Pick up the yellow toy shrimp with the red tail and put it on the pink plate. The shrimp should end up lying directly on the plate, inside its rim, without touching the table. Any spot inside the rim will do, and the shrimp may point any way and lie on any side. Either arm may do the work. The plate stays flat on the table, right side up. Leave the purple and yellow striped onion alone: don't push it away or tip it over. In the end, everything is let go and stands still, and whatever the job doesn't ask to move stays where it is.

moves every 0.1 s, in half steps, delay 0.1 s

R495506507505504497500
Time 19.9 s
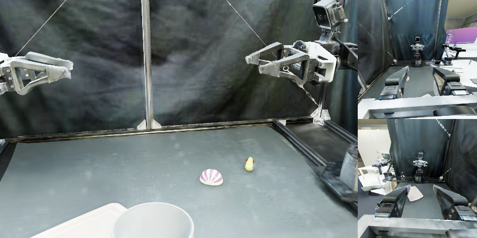C521 R536534407402497481481498598062 L456534394598490518518494402063

R489514514512506492500
R479526525521510483500
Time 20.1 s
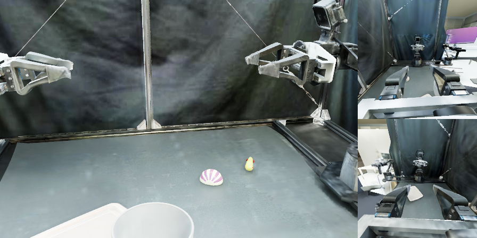C521 R535535408402500482482497598062 L456534394598490518518494402063

R473530536528514479500
R468530545533514475500
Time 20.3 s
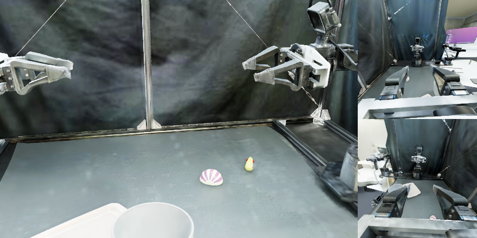C521 R534538410401506485485492598062 L456534394598490518518494402063

R468534551536516472500
R472538556538514468500
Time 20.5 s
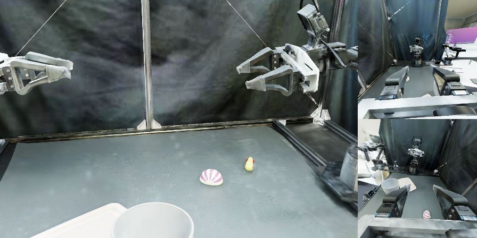C521 R531542414402515490488483598062 L456534394598490518518494402063

R475538559539512466500
R479540559537508464500
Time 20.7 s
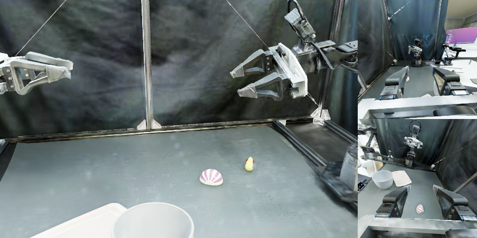C521 R529549419405530498489471595062 L456534394598490518518494402063

R484542558535504464500
R490544557529502461500
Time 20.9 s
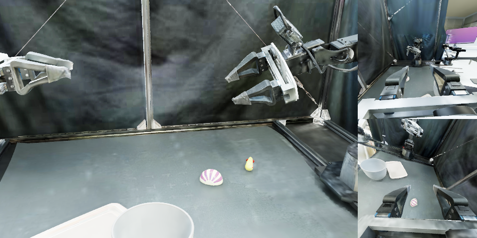C521 R527554424409541504486460590062 L456534394598490518518494402063

R494542558525500460500
R498542557522496459500
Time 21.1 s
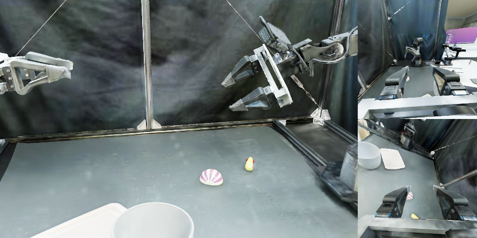C521 R527558428414550507481456588062 L456534394598490518518494402063

R502542555520494459500
R509540552516490458495
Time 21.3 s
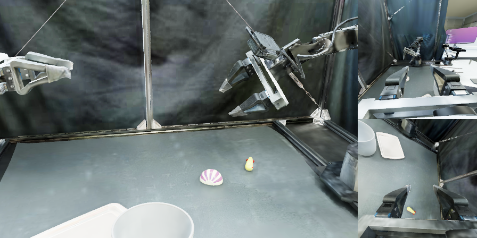C521 R528565434423564510471452583062 L456534394598490518518494402063

R514540549514486458495
R518538548510482457500
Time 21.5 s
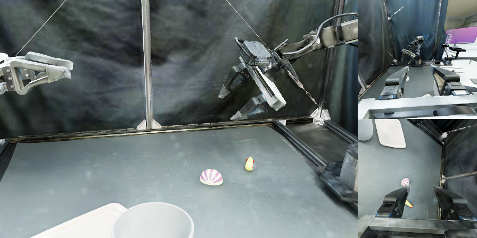C521 R529568437430571510463452579059 L456534394598490518518494402063

R521536544507480459500
R525534541503476460500
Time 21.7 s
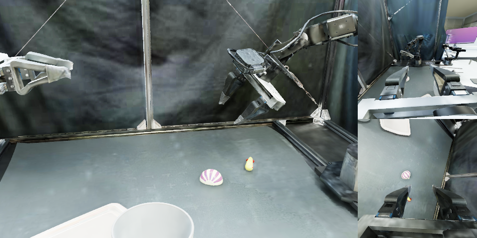C521 R531573441441580509451456575058 L456534394598490518518494402063

R526530537498474463500
R531528534492470466500
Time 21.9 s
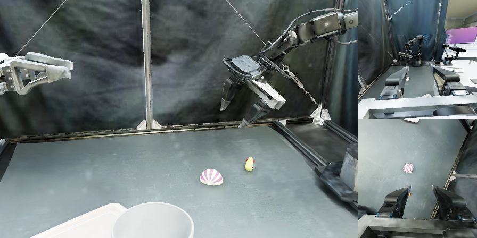C521 R533578445452588505439463570058 L456534394598490518518494402063

R531524532488468467500
R532520526483464473500
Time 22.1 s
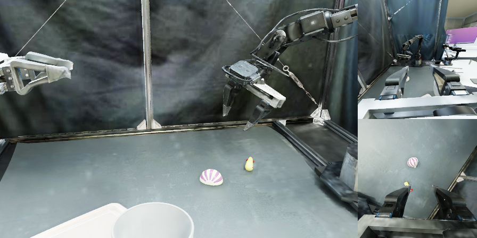C521 R537582448463593498428472564058 L456534394598490518518494402063

R533516522478464478500
R533512518473464483500
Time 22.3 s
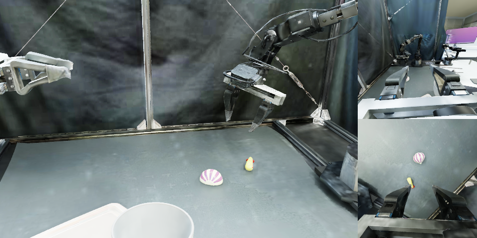C521 R541586450474596487417485554058 L456534394598490518518494402063

R532508516470464488500
R527506511470466495500
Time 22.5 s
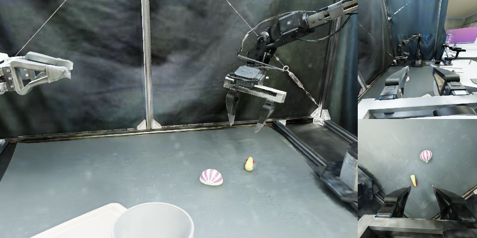C521 R543587451480596478412492547058 L456534394598490518518494402063

R523504510472470499500
R517502505477476504500
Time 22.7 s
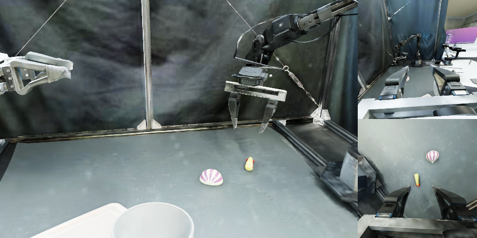C521 R547590452486593465407500536058 L456534394598490518518494402063

R514502502479480504500
R508502501485486505500
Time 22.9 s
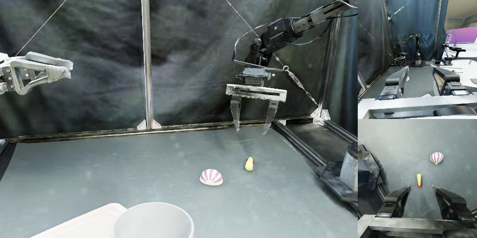C521 R548591453488591460405501531058 L456534394598490518518494402063

R504504499489490506500
R500502498493494507500
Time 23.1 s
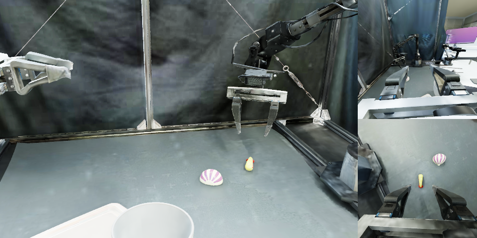C521 R549593453489588454404502527058 L456534394598490518518494402063

R499502496495496505500
hold
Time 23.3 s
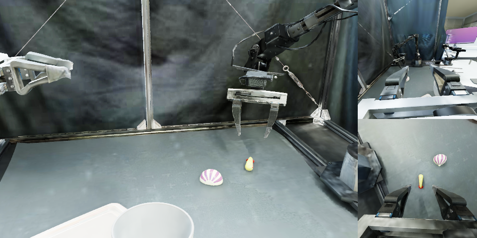C521 R549593453489588453403502526058 L456534394598490518518494402063

R498496498
R500494498
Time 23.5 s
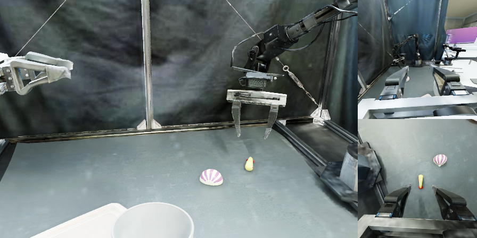C521 R549594453489587452403502525058 L456534394598490518518494402063

R500492498
R501492496
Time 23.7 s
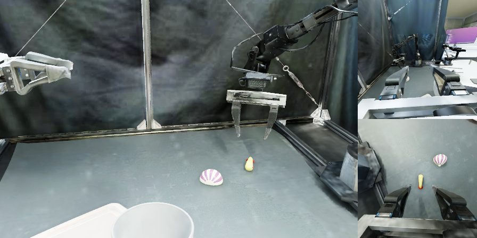C521 R549594453489587452403501525058 L456534394598490518518494402063

R501492496
R501492496
R501492496
R501490496
R501492496
R500490498
R500492498
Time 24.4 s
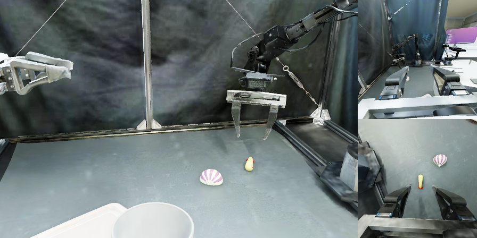C521 R549594452489587452403501525058 L456534394598490518518494402063

R502492498
R502492498
R502492498
R500492498
R500492498
R502492498
R500492498
R500492500
R500492500
R500492498
R500492498
R500492500
R500492498
R500492500
R500492500
R501504496502500502488
R499516492502500502488
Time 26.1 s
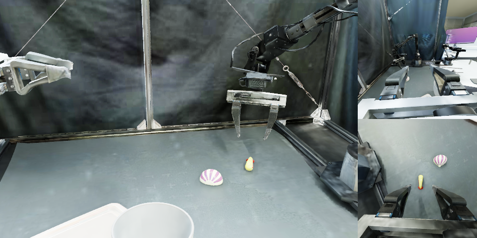C521 R549594452489587452403501525055 L456534394598490518518494402063

R500532490502502502493
R500544486502504502500
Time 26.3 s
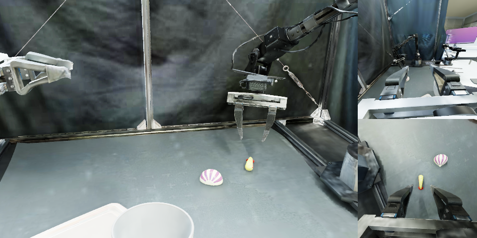C521 R549596452488587453403500526046 L456534394598490518518494402063

R501552484
R497554481500504500500
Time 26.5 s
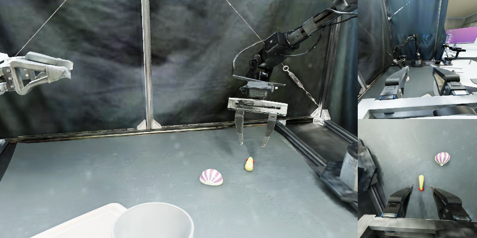C521 R550600451487587453404500527046 L456534394598490518518494402063

R497548481
R495540483
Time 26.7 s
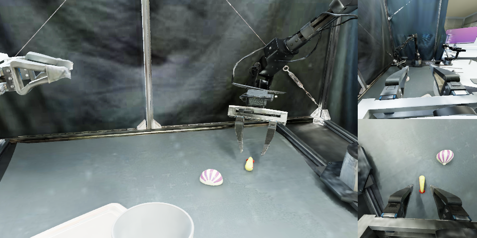C521 R549605450486587453404500529046 L456534394598490518518494402063

R497530485
R496524487
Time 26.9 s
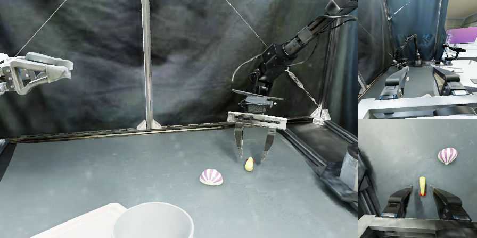C521 R549609449486587454404501529046 L456534394598490518518494402063

R498518489
R497512491
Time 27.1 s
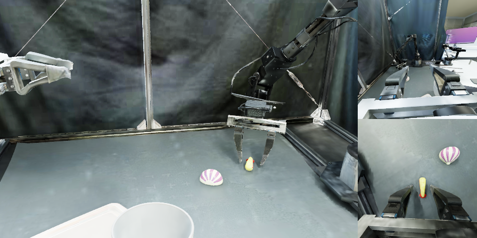C521 R549611448486587454404501530046 L456534394598490518518494402063

R499508492
R499506494
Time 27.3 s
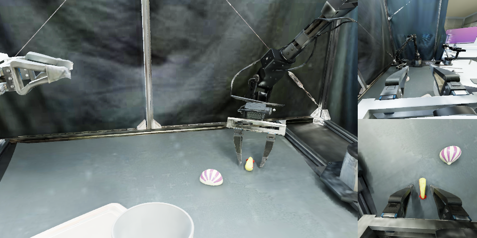C521 R549612448486587454405500530046 L456534394598490518518494402063

R499504494
R499502494
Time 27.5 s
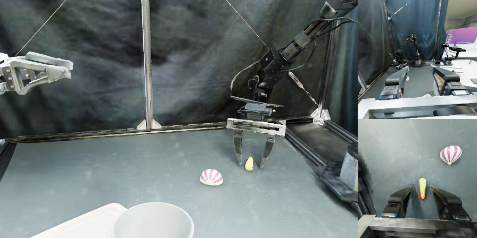C521 R549612448486587453405500530046 L456534394598490518518494402063

R501504492500496500460
R501502494500496500460
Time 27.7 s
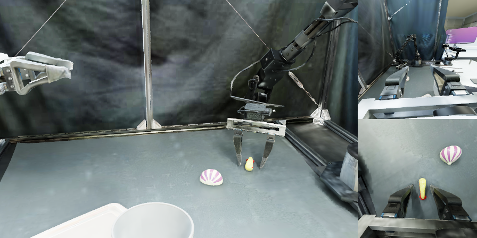C521 R549612448486587453405500530039 L456534394598490518518494402063

R501502496500498500468
R501502496500498500486
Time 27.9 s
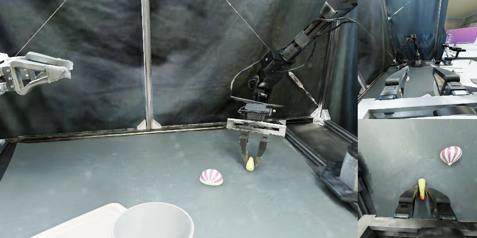C521 R549612447486587453404500529015 L456534394598490518518494402063

R501502496500498500486
R501502496500498500486
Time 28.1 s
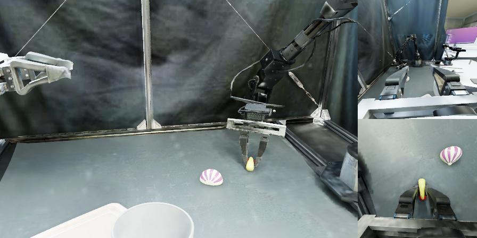C521 R549612447486587453404500529015 L456534394598490518518494402063

R501502496
R501502494
hold
R501502496
R501502494
R501502494
R501502496
R501502494
R501502494
R501488494
R501472496
R486450485
R469430478
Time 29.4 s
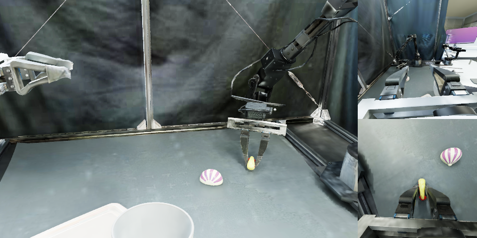C521 R549611447487587452404501529015 L456534394598490518518494402063

R435430454504496503490
R408438433504494503490
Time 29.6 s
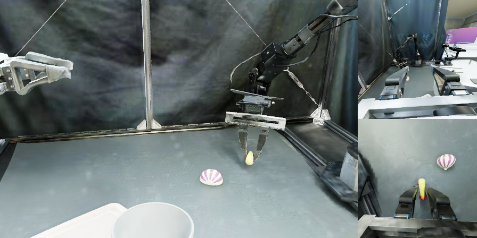C521 R546605444487587452405502530015 L456534394598490518518494402063

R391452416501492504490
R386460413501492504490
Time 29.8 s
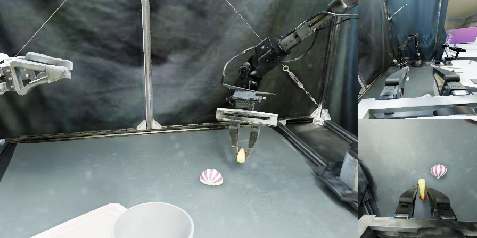C521 R536600436488587453404502528010 L456534394598490518518494402063

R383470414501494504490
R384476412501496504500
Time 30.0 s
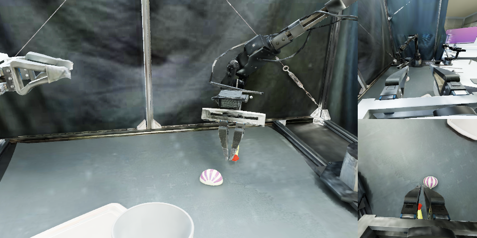C521 R529599430489587452404502526000 L456534394598490518518494402063

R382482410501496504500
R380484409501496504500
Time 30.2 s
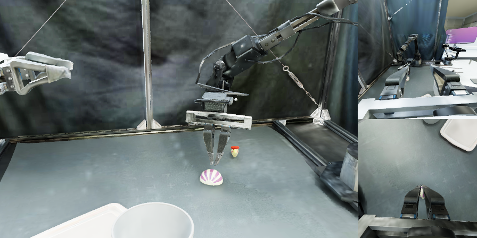C521 R520598422490587452403503525000 L456534394598490518518494402063

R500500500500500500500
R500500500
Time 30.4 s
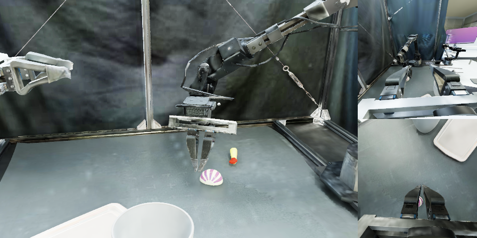C521 R513598416491587452403503523000 L456534394598490518518494402063

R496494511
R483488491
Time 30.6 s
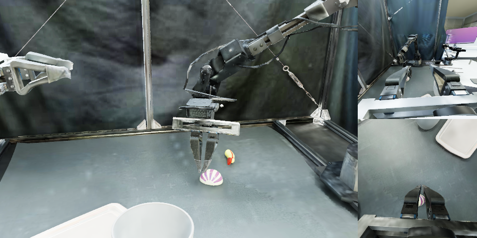C521 R514599418491587452403504525000 L456534394598490518518494402063

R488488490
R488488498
